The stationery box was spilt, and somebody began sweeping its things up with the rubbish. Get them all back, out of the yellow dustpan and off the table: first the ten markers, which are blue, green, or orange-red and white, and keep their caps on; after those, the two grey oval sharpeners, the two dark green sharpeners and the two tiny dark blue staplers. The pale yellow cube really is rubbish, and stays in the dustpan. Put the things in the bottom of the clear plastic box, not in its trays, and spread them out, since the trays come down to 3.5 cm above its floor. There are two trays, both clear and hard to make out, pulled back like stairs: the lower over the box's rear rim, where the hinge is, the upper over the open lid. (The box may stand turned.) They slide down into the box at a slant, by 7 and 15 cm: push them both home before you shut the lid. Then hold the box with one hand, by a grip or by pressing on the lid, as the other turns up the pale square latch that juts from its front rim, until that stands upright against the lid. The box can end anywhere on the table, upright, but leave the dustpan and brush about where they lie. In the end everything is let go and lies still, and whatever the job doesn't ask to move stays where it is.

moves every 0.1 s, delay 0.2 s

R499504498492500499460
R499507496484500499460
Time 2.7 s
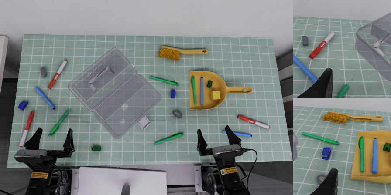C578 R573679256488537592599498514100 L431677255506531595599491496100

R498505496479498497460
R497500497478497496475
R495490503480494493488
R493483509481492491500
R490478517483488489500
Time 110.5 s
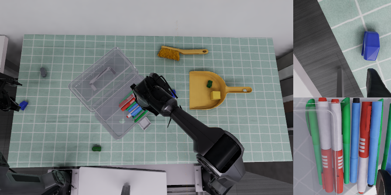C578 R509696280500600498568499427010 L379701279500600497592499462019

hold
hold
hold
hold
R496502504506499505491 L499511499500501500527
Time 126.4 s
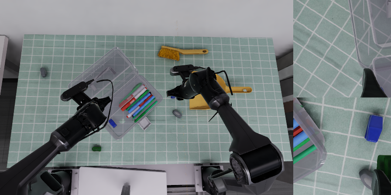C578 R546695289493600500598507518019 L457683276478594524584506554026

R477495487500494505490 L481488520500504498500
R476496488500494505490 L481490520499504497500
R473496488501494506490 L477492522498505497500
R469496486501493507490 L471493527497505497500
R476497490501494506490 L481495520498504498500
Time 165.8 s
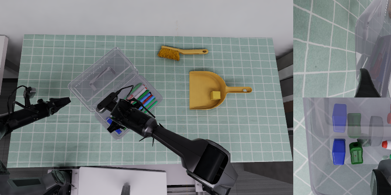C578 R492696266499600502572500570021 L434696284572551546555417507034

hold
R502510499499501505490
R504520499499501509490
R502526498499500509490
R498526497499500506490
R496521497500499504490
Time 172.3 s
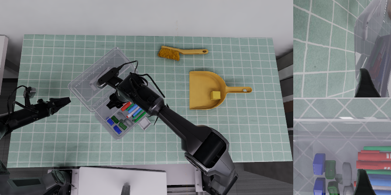C578 R488691287484599507572507569049 L434695284572551546554416507034

R508515489
R511513486
R512510485
R515512481
R515513480
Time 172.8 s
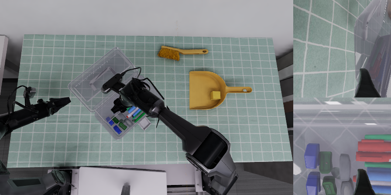C578 R492697283487599505572507569049 L434695284572551546554416507034

R514512481
R511510484
R509508486
R507506488
R506505489
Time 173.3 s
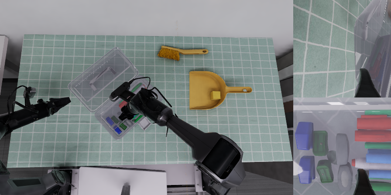C578 R499701277486599505573507568049 L434695284572551546554416507034

R505505490
R505505490
R505505490
R505505490
R503503492
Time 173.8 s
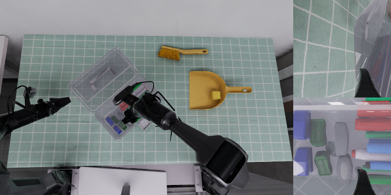C578 R502703274486599505573507568049 L434695284572551546554416507034

R503503493
R503503492
R503503492
R503503493
R503503492
R502503493
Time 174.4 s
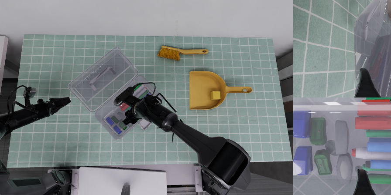C578 R502703274484599507572507569049 L434695284572551546554416507034

R502503495
R501503497
R501502498
R501502498
R501502499
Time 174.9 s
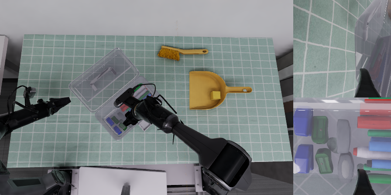C578 R502703273484599507572507569049 L434695284572551546554416507034

R501502499
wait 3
R497487504 L500500500500500500540
R493473508501501501500 L500500500500500500540
R489461512 L500500500500500500540
R487464514503501503500 L500500500500500500531
R481463522506501507500 L500500500500500500518
R477464528509501510500 L500500500500500500505
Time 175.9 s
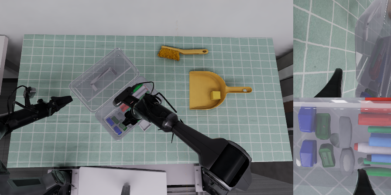C578 R501698273487599504572507569049 L434695284572551546554416507087

R472461534511502512500
R476468529509502510500
R477468530509502511500
R476467533509502511500
R473463537510502513500
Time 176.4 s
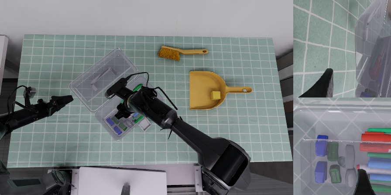C578 R493688280478597511572508569049 L434695284572551546554416507098

R477467532509502511500
R476471533508502509500
R473474537508501509500
R470474541508502509500
R479478534507501507500
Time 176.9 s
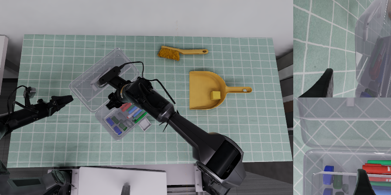C578 R484681289469593518572511569049 L434695284572551546554416507098

R479483534505501505500
R476487537504501504500
R478488534504501503500
R485498526503501502500
R490506521502502501500
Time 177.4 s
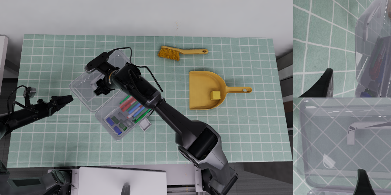C578 R472680302464591521572512569049 L434695284572551546554416507098

R495510516502502500500
R499511512501501500500
R504506507500501499500
R507503504500501499500
R511500499500501498500
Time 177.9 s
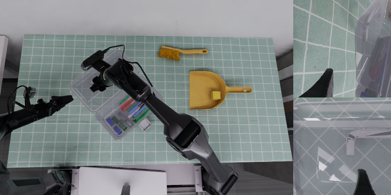C578 R470688303468593518572512568049 L434695284572551546554416507098

R514498496500501498500
R517497491500501499500
R519498488
R522499483502500500500
R524500480502500500500
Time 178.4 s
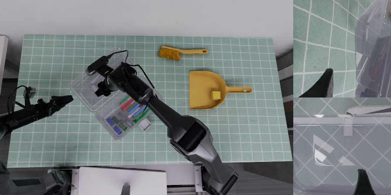C578 R477691297473595513573511567049 L434695284572551546554416507098

R524500478
R524500478502500501500
R522499480
R518497484502500501500
R514496489503500502500
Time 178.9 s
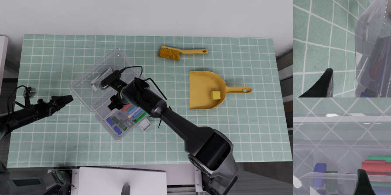C578 R489695285477597510574511567049 L434695284572551546554416507098

R506493496503500502500
R503492498504500503500
R503491499504500503500
R503492499503500503500
R501491500503500503500
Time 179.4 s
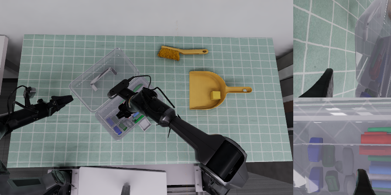C578 R496697279479597509574510567049 L434695284572551546554416507098

R501491501504500503500
R500491501504500503500
R501492501503500502500
R502493500502500502500
R501493501502500502500
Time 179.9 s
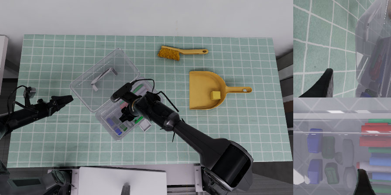C578 R498697276478597509573510567049 L434695284572551546554416507098

R499494502502500502500
R498494504
R498494504
R498494504
R498494504
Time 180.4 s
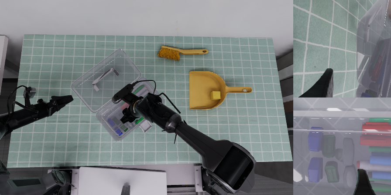C578 R498696276478597510573510567049 L434695284572551546554416507098

R498494504
R498495504
R498495503
R498496503
R498497503
R498498502
R498498502
R498498502
R498498502
R498498502
R498498502
R499499502
R499499501
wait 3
R499484501501500500531
R498470502501500500531
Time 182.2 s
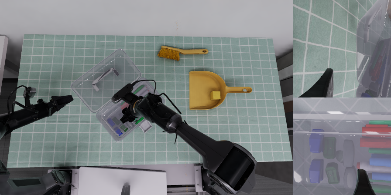C578 R498696276477597510573510567049 L434695284572551546554416507098

R500473500500500499517
R516478496497503499500
R530482492495506498500
R530488491494507498500
R528497490491511499500 L510502511500501500500
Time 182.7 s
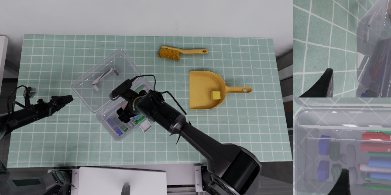C578 R498684277474596513574511567080 L434695284572551546554416507098

R526505488488515501500 L520504522500502500500
R521509489488514500500 L519504522
R520509489488516501500 L521508523500501501500
R520508488487518501500 L524512525
R517508489489515501500 L520511520
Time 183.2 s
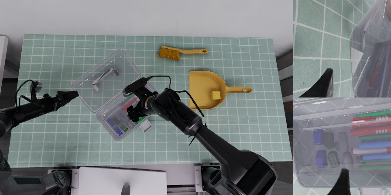C578 R506682275473596508582519554080 L440696290574550544554416505098

R517508489488516501500 L519513517
R518508488486518502500 L521515516
R519508487485521502500 L520508513
R519509485484523503500 L517499509
R518508485484523503500 L508487506
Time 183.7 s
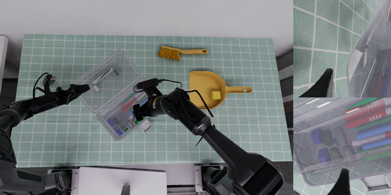C578 R511683273469595503591529530080 L450701297575551543554416506098

R517508485483523503500 L502479505
R516507486484523503500 L499468505500500502500
R515507485483523503500 L499462504501501503500
R514507485484522503500 L502456502500502505500
R513507486484521503500 L505453499499502506500
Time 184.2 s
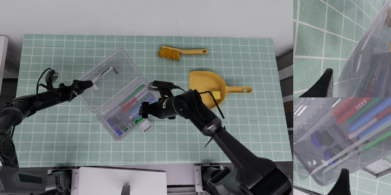C578 R516683269463593497593537495080 L451694299573552544554416508098

R510506488487515502500 L505463497499501505500
R509505488487515502500 L509465493498500505500
R510505487487517502500 L512463490499501505500
R509505488488514502500 L511468491499501504500
R509505488487515502500 L513468487500500503500
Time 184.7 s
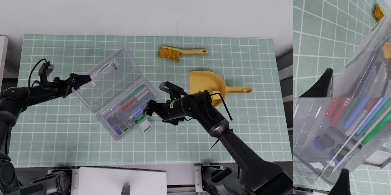C578 R519683267458590495587539469080 L453679298570558541560420510098

R508505488486516503500 L516466482
R507505489488514502500 L515472484
R507505488487515502500 L518473481
R508505488486517503500 L521474476
R507505489488514502500 L518479479
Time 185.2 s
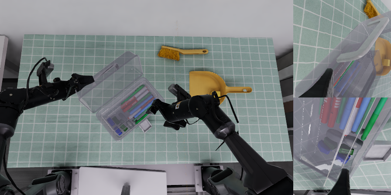C578 R521683265453588494578538450080 L457669294569560541561422511098

R506504489487515503500 L519483476
R506504489486516503500 L522486472
R506504490487514503500 L518490476
R505504489487515503500 L519493474497499500500
R505505488485516504500 L522495472496499499500
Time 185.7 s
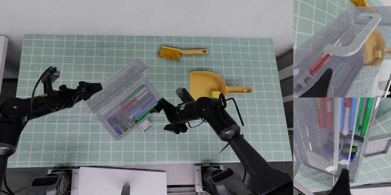C578 R522683263447585493562533429080 L467660283570559540561421509098

R504505489487513503500 L518497476496499499500
R504504490486515503500 L519502475491500497500
R504504489485517504500 L522506473486500495500
R504504490487514503500 L517506478489500496500
R503504490486515504500 L517512478486500496500
